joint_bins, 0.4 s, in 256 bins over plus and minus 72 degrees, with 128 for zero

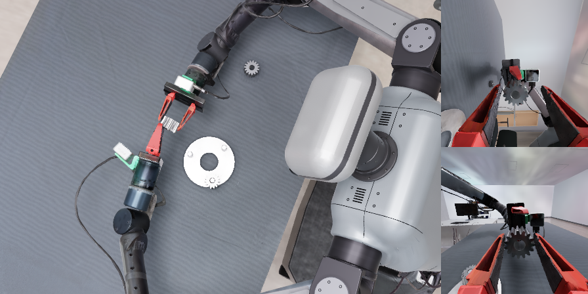R joints 7 150 -96 111 -39 -142, 448 15 170, 9 97 21, 100 -9 -2, 42. L joints -12 143 -92 -97 36 39, 461 45 179, 9 -100 2, -6 2 100, 59. Camera 237 226 1376, 6 -16 -98, -93 -37 0

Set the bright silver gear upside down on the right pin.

140 122 139 53 132 207 1 132 124 126 119 139 178 177
